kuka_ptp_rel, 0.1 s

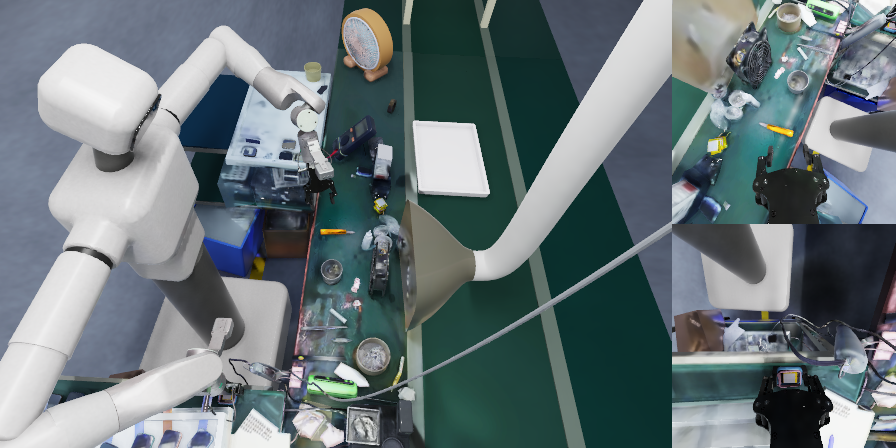R joints 88 90 -129 -128 2 32 48, 198 -322 17, -1 7 -100, 100 5 0, 44. L joints -100 76 115 -113 -57 39 -33, 385 215 125, 22 -45 -87, -90 -44 0, 57. Camera 488 -525 1099, -5 56 -83, 100 8 0

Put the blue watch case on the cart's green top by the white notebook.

R: PTP_REL {A1 0.00, A2 0.06, A3 -0.01, A4 -0.05, A5 -0.05, A6 0.01, A7 0.02}
R: GRIP(59.4)
L: GRIP(57.1)
